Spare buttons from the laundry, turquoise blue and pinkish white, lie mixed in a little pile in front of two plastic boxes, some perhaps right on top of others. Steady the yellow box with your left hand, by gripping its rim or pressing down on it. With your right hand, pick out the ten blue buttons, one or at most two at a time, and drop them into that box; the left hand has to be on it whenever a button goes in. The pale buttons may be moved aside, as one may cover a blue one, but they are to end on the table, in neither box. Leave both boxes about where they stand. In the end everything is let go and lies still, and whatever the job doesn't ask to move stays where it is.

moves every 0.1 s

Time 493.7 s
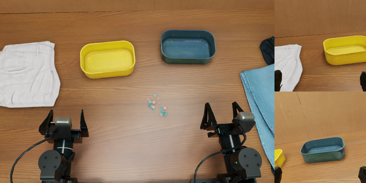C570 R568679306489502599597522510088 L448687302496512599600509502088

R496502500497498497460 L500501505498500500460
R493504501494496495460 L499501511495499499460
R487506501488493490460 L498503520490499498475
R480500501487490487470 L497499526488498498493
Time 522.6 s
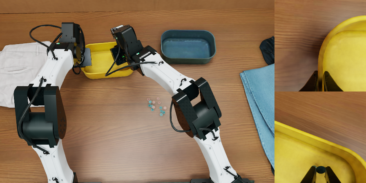C570 R484714373462574556587509548010 L448718363496593537599500511004

hold
hold
R500499501501499500514
R500499501501500500508
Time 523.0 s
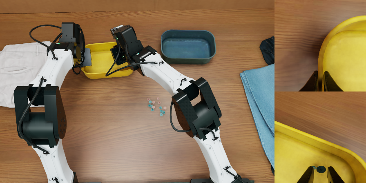C570 R484714373462573556587508548018 L448718363496593537599500511004

R499477502504500502500
R499456502507500505500
R509448485501507504500
R520441467495513503500
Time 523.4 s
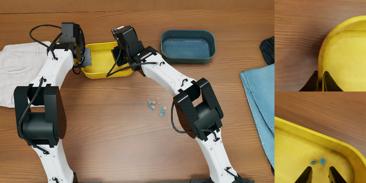C570 R487712370464576554588509547019 L448718363496593537599500511004

R530443450490522503500
R533452442489529503500
R535470434485533502500
R535483431483535501500
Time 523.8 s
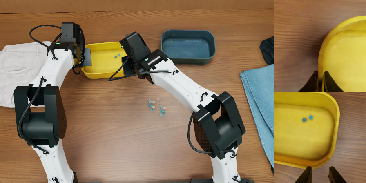C570 R500705349480587544597512521019 L448718363496593537599500511004

R537488432483536501500
R538486435485537501500
R538485435486538501500
R536485434486537501500
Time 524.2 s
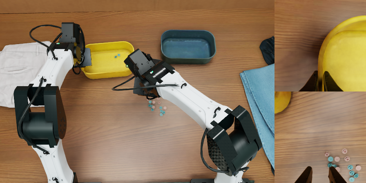C570 R514707325498597524599506484019 L448718363496593537599500511004

R534500440485534501500
R531514446484531501500
R520527464486522502500
R512532480489514503500
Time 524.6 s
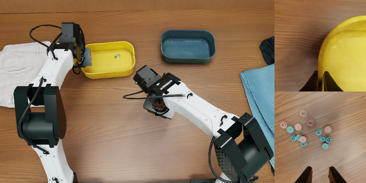C570 R524714309505600506591498459019 L448718363496593537599500511004

R506526494494509504500
R504525498495505502500
R503518497496503501500
R502512499497502500500
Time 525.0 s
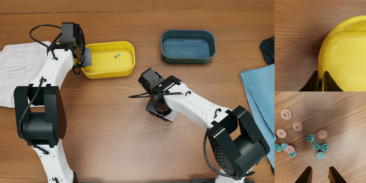C570 R526722308502600500589498454019 L448718363496593537599500511004

R501506500
R501504501
hold
hold
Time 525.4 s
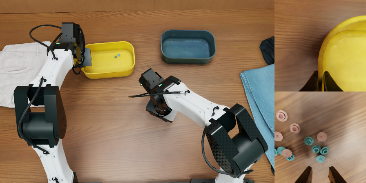C570 R526724308502600499589498454019 L448718363496593537599500511004

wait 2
R501503500500500500500
R501508501499500501500
R501510500
R501510499
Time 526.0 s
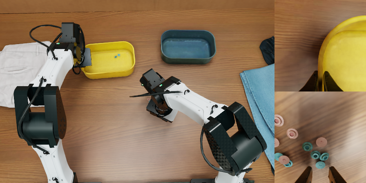C570 R526726308501600498588498453019 L448718363496593537599500511004

R500505499
hold
hold
hold
R500500500500500500495
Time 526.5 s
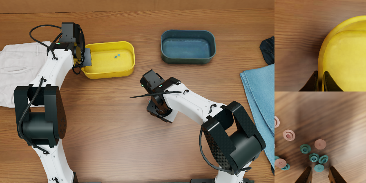C570 R526727308502600498588498453017 L448718363496593537599500511004

R500500500500500500495
R500500500500500500494
R500500500500500500495
R497487504504500503495
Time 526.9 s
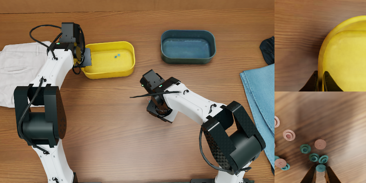C570 R526727308502600498588498453010 L448718363496593537599500511004

R494474508508500506495
R482463524514492505495
R471455540519485504495
R458449557523476502507
